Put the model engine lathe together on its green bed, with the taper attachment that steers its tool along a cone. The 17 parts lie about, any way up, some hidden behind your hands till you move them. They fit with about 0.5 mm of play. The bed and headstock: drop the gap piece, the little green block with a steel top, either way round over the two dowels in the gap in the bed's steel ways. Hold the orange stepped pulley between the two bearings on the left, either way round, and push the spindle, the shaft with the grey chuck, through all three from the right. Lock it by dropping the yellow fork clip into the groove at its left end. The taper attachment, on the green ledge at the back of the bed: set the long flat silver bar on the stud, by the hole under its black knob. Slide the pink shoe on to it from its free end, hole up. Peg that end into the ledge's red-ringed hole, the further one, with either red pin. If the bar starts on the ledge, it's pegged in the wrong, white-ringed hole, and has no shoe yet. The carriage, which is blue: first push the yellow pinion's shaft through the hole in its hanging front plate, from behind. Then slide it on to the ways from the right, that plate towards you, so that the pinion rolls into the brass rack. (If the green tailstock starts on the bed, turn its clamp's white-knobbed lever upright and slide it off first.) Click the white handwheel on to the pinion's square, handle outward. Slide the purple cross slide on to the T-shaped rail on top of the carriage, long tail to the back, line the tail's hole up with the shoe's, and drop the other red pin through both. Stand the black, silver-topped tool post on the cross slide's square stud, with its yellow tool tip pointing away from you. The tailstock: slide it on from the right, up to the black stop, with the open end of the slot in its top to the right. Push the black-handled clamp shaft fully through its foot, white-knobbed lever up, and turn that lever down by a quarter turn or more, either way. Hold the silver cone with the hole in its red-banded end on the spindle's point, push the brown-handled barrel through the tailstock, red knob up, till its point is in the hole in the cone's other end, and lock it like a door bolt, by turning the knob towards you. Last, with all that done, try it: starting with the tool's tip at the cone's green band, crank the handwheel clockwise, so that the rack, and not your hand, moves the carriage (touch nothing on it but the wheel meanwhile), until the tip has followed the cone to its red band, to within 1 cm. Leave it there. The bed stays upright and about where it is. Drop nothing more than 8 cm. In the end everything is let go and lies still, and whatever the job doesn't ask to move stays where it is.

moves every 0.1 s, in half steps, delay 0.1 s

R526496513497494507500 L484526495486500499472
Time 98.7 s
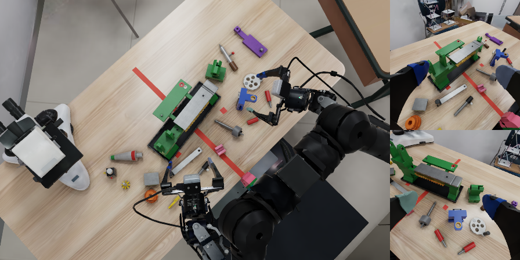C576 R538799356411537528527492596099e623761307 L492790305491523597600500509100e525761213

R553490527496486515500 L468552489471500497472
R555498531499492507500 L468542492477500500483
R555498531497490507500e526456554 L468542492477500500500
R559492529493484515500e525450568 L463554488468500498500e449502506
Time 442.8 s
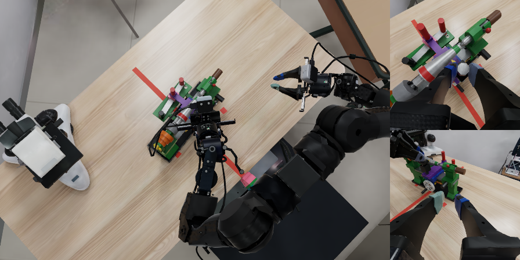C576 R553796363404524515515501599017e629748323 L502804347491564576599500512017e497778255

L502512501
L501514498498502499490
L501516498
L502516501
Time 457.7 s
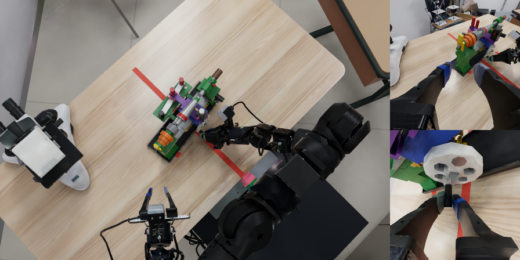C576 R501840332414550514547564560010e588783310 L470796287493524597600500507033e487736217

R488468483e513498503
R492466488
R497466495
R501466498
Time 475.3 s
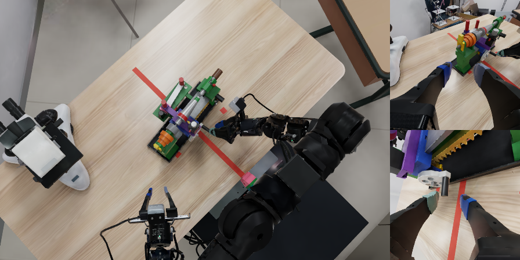C576 R510835337411546508540568561033e598780316 L470796287493525597600500507033e487736217

R510490498
R504492498
R498494499
R497496500
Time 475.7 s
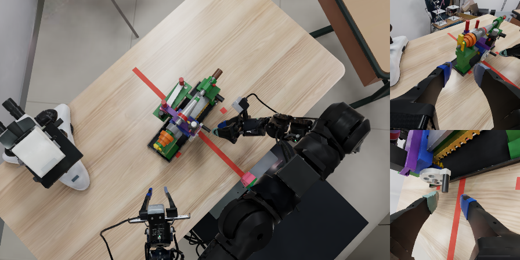C576 R512834336411546508540568561033e600779316 L470796287493525597600500507033e487736217

R498496499
R497496500
R497496500
R497496500
hold
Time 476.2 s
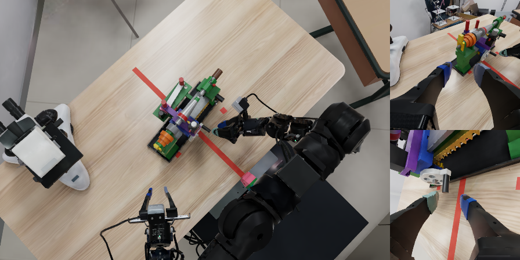C576 R512834336411545508540568561033e600779316 L470796287493525597600500507033e487736217

hold
hold
hold
hold
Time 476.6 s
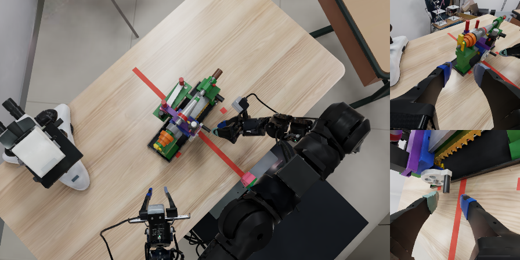C576 R512834336411545507540569561033e600779316 L470796287493525597600500507033e487736217

hold
hold
hold
hold
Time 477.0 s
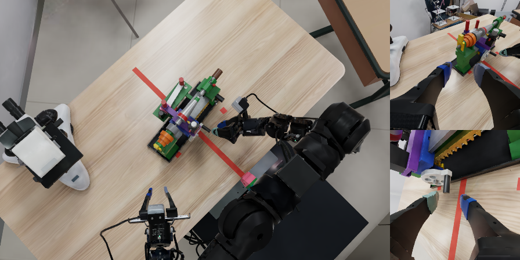C576 R512834336411545507540569561033e600779316 L470796287493525597600500507033e487736217

hold
hold
hold
hold
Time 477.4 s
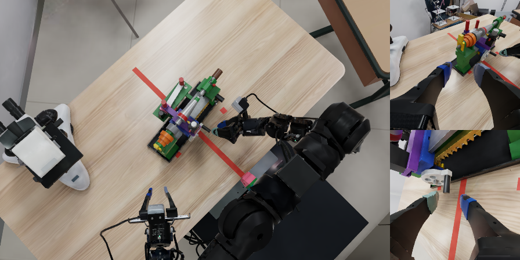C576 R512834336411545507540569561033e600779316 L470796287493525597600500507033e487736217

done
